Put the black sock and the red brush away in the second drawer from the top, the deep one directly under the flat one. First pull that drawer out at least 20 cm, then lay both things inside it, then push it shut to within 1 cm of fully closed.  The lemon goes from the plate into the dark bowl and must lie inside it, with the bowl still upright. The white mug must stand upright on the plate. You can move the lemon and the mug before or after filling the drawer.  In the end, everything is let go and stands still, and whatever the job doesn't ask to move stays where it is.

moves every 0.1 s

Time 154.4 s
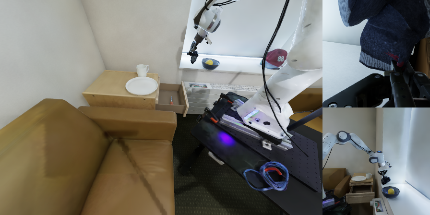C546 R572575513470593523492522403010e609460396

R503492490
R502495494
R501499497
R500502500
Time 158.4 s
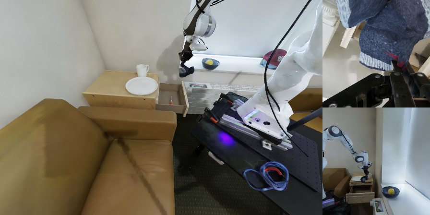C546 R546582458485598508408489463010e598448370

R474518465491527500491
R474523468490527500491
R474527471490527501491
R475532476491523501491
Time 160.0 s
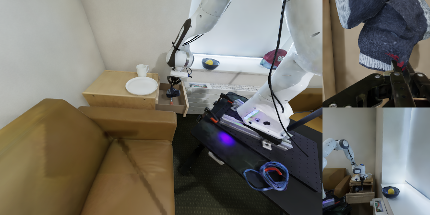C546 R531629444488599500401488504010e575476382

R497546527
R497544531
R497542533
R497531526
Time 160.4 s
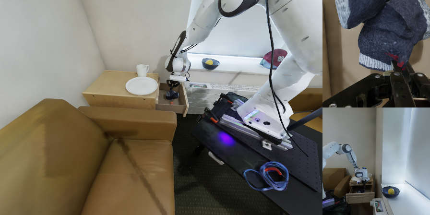C546 R531641452488599500401488504010e573488389

R497528523
R496524519
R496522517
R497517512
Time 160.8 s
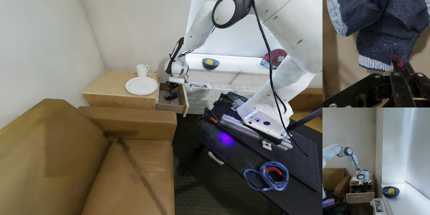C546 R531648458487599502401487504010e573496392

R498516510
R499514508498498501491
R500512507498498501491
R500511506498498501491
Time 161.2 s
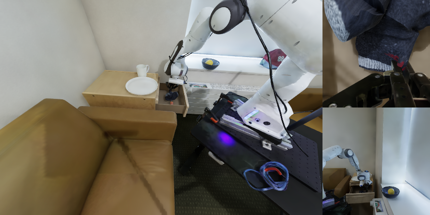C546 R530652461487599502401487505010e573501394

R501510506499497501491
R500509505499497501491
R500509504499497500491
R500508503
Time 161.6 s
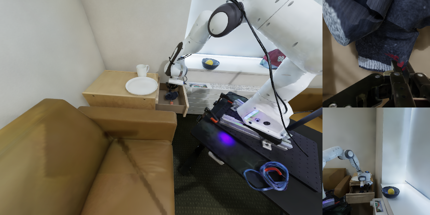C546 R530654463486599502401486505010e573503395

R500505501
R501503500
R502502500
R503501499
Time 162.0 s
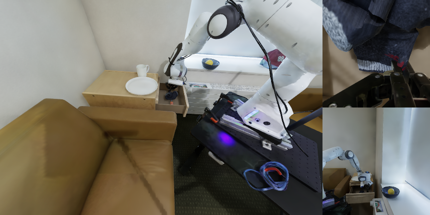C546 R530655463486599502401486504010e573505395

R503501499
R504501499
R503501500
R503501500
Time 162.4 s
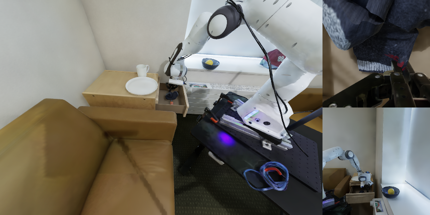C546 R530655463486599500401486503010e573505395

hold
hold
hold
hold
hold
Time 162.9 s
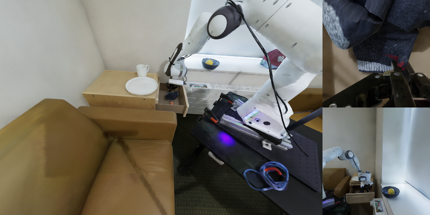C546 R531655463486599500401486502010e573505395

R500500500500500500530
R500500500500500500530
R500500500500500500528
R499499500500500500519
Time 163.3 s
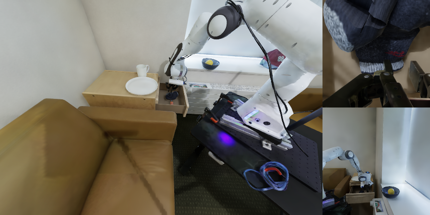C546 R531655463486599500401486502034e573505395

R499499500500500500510
hold
hold
hold
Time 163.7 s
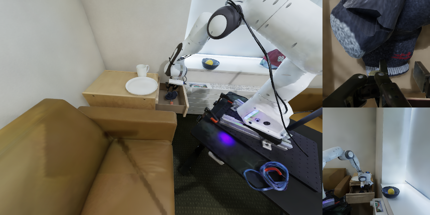C546 R531655463486599500401486502040e573505395

hold
hold
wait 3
R500487500
R500474500
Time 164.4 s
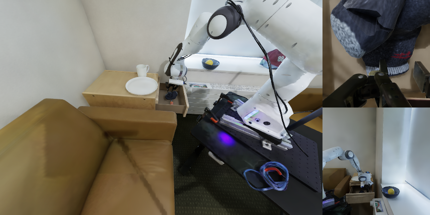C546 R530655463486599501401486502040e573504395

R501456499
R502441496499499500500
R507432492500491500500
R512430489500483500500
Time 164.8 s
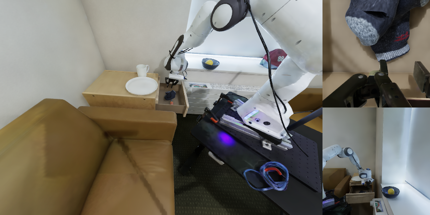C546 R529642466485599501401485497040e574495393

R520435481500477499461
R527441475500475499461
R535456465500474499464
R539467458501474499474
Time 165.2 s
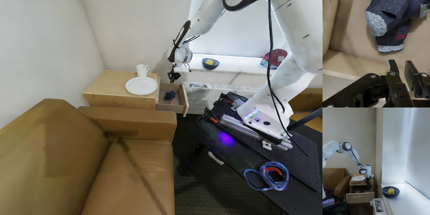C546 R534627463486599499405487473013e578481391

R541479453501474500483
R541485452502474500492
R540488453503474501500
R540489455504474501500
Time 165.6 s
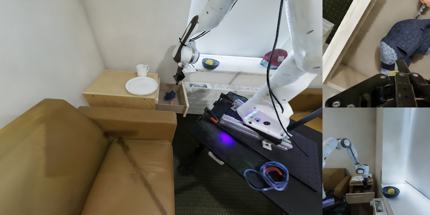C546 R545626451487599495414487450000e584472390

R539488456504474501500
R538488457504474501500
R538487458504475501500
R537486459505475501500
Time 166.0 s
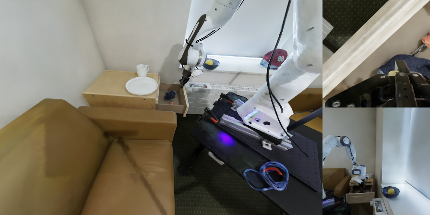C546 R555626439488599494430487430000e591466390

R537486460505474501500
R537486461505474501500
R537489461505474501500
R537491462505474501500
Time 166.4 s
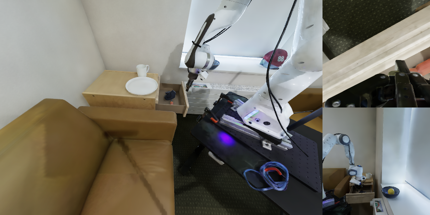C546 R565626427489599492450488414000e597462391

R535500465505474501500
R532508469505474501500
R522506480505481501500
R513514487505483501500
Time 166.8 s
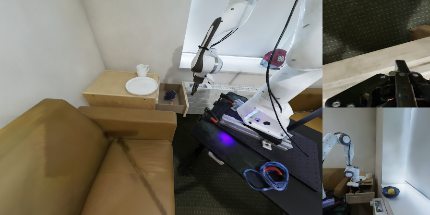C546 R574629418491599492471489405000e603462395

R506519493505485502500
R502522496504485502500
R501517498504489502500
R499516502504491502500
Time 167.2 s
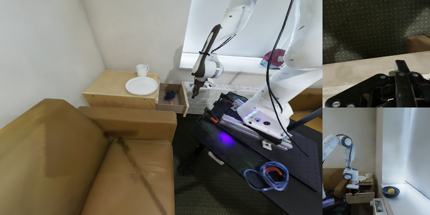C546 R576635415492599492484490402000e603467400

R495514505504492502500
R493512507504492502500
R494512507504493502500
R495510508504494502500
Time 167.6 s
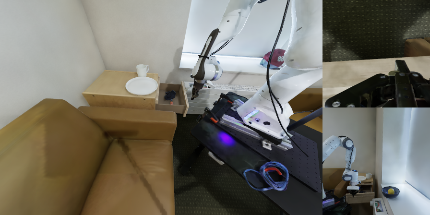C546 R576638414492599492491491401000e603471402

R496510508504494501500
R497510508504495501500
R497510508504495501500
R497507508504496501500
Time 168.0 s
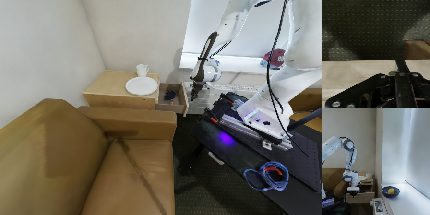C546 R576641414492599491495491401000e602473404

R497504508504497501500
R497501508504498501500
R497500508504498501500
R498499508503499501500
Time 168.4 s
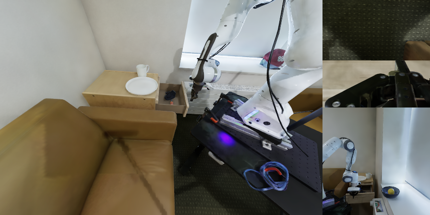C546 R575642415492599492497492400000e602475404

R498499506
R499500503
hold
hold
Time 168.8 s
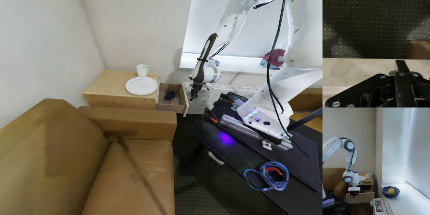C546 R575642416491599494497494400000e602475404

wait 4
R493500501
R486500501
R480501501
R475501499
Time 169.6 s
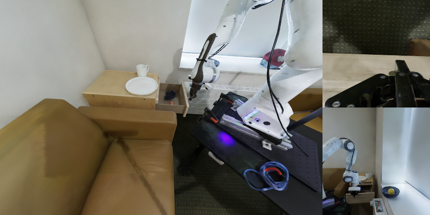C546 R572642417491599495499495400000e600475404

R472502498498501500500
R471502497497502501500
R465501498495502503500
R458501499494503506500
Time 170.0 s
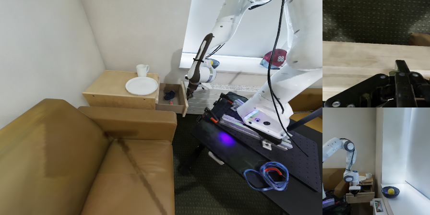C546 R565642417489599494500494400000e598476403

R448500499493503508500
R440499499492503510500
R437499499491503510500
R436499499491503511500
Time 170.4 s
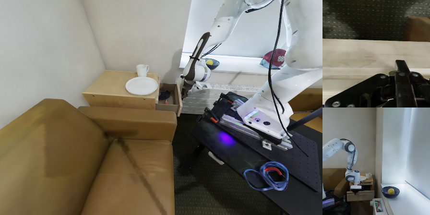C546 R552642418481598489500489401000e598479405

R436499499491502511500
R436499499491502511500
R436499499491502511500
R436498499491502510500
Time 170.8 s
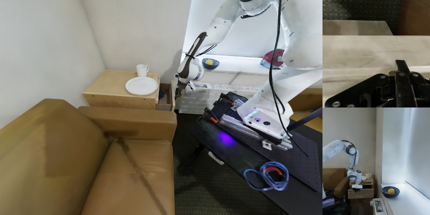C546 R537643418472595483501483402000e600484409

R436498499491502511500
R436498499491501511500
R438497499491501510500
R441497499492501510500
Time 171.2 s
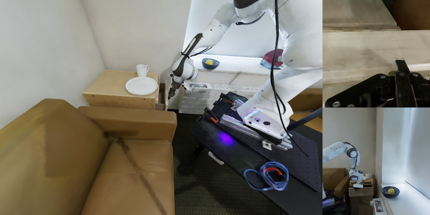C546 R522643418464591477503477403000e599490411

R449497499493501507500
R455497499495501505500
R464497499496501503500
R469496498497501501500
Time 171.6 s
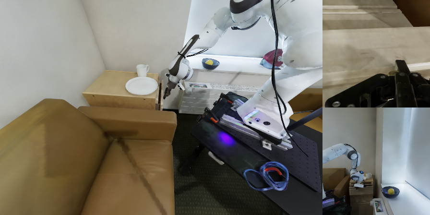C546 R512643419460588475504474403000e598495412

R472496497497501501500
R473495496497501500500
R475495496497501500500
R476495496
